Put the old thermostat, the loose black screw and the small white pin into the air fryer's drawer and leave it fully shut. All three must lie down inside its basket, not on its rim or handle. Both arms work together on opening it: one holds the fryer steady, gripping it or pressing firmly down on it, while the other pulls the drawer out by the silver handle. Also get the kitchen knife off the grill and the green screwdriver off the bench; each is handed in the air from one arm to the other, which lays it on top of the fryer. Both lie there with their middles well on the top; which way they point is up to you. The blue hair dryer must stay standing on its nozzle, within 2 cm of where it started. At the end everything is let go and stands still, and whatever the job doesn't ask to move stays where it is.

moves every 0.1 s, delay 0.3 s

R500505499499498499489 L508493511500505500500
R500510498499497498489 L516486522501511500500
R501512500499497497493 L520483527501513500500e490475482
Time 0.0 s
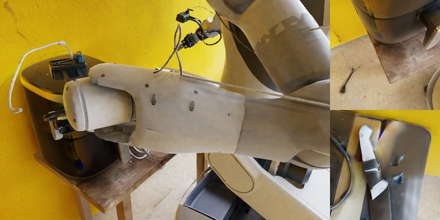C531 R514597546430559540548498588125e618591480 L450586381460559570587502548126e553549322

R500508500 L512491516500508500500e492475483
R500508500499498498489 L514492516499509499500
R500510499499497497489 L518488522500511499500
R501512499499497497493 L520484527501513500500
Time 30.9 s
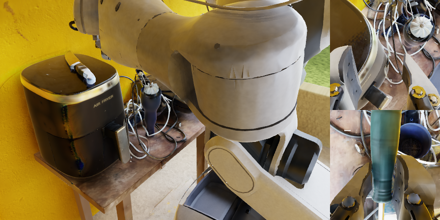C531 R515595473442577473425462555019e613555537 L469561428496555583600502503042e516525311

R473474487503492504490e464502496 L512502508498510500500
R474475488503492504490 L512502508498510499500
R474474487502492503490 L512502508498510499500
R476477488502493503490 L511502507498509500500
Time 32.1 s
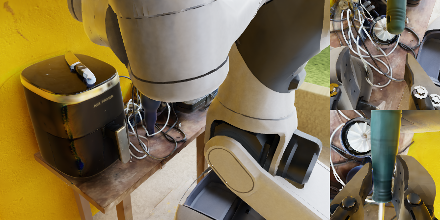C531 R493573459444575464417452528019e580551535 L481563435523561576596500471046e500517316

R496496498e495489503 L502500502499502500500
R496496498500499501490e495488503 L502500501
R496496499501499500490 L501501501
R496497500501499500490 L501501501500502500500
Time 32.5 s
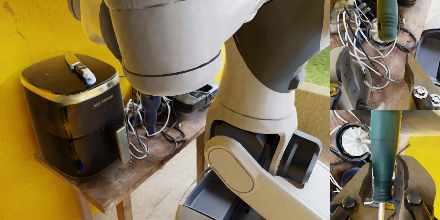C531 R491570457444574463417451526019e577549534 L482563436525561575595500468046e498516317

R496497499
R498499499
hold
hold
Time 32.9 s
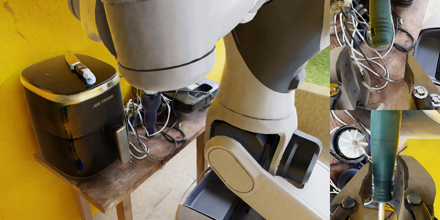C531 R490570457445575463417450525019e576546535 L483563436527561574594500467046e497515317

hold
L503506508
L506510513
L508511512
L506507507
L506507505
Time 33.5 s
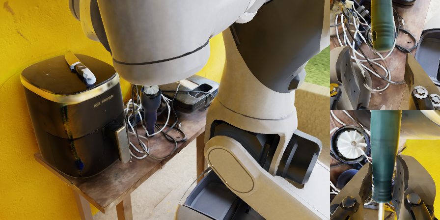C531 R489569457444575463417450525019e575546535 L483565439526561575594500467046e494513319

L505507506
L506507505
L505506504
L504505504
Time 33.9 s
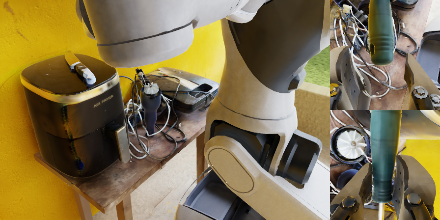C531 R489569457444575463417450525019e575546535 L485568442526561575594500467046e490511322

L504504504
L503504503
L503504503
L503504503
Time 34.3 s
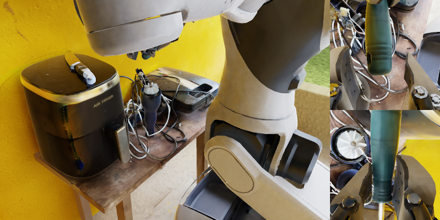C531 R489569457444575463417450525019e575546535 L486569444526561575594500467046e488509323

L502503501499500500460
L502502499499500500460
L502501499500500500467
L503500500500500500476
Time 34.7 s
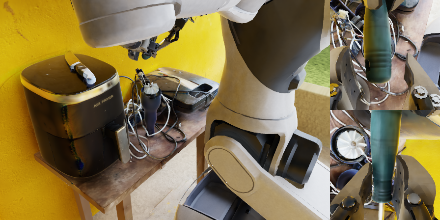C531 R489569457444575463417450525019e575546535 L486570445526561574594500467033e487508325

L503500500500501499476
L503500500500501499476
L502500500
L502500500
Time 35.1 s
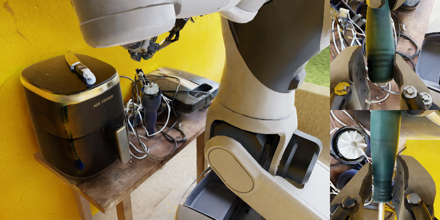C531 R490570457445575463417450524019e575546535 L486570445526562574594501467024e487508325

L502500500
L502500500
L502500500
L502500500
L502500500
L502500500
L502500500
L502500500
L502500500
L502500500
R499499501500500500524 L502500500
R499499501500500500524 L502500500
R500500501500500500519
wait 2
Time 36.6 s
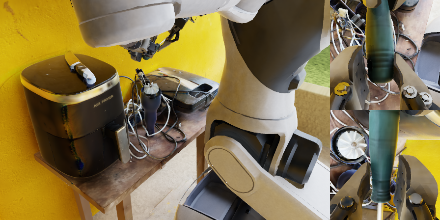C531 R489569457444574463417450525039e575546535 L487570445527562574594500466024e487508325

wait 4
R505491503
R510481505
R510474508
R510475508
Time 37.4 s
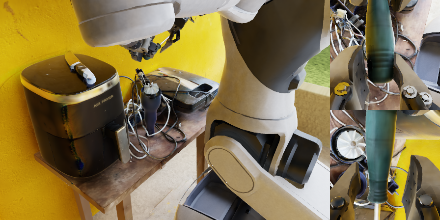C531 R491568458445575463416451525042e576545536 L487570445527562574594500466024e487508325

R504484506498502500500e505483508 L490497489501494500490
R498493504496504498500e503487505 L479495479501488500490
R496500505497505497500 L478493479501487501490
R496501504497505497496 L479491479502488501490
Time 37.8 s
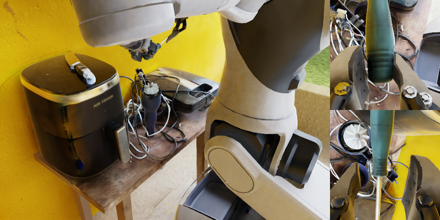C531 R494560460445574461416452527042e578541538 L484570442522562576596500472024e492511321

R496500502496505497500 L478491477502487501490
R496499502496504498500 L479493479501487500490
R496499502495504497500e501493503 L479493478501488500490
R496499502495505497500e501491503 L476493476501487501490
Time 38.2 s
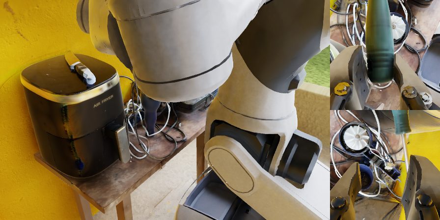C531 R493560461446575462417457534039e578539539 L476568434509561579599501488024e504519315

R496500505497505497500 L479494478501488501490
R497501503496504497495 L477496480501486501490
R495500503495506497495 L473497479501484501490
R496499502496505497500 L480498485501489500490
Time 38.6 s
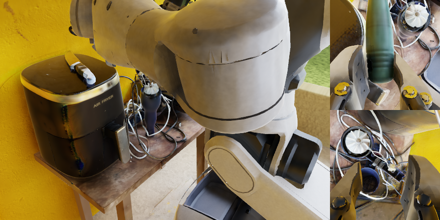C531 R492560461446574460417463542039e578537539 L467565425495560580600501506024e516524311

R496499502495504497500 L478500486500488500490
R495499502494505496500 L470502484500484500490
R496499502496504498500e500495501 L480502489501489501490e507509501
R496499502496504498495e500495502 L480502491501489501490e505510502
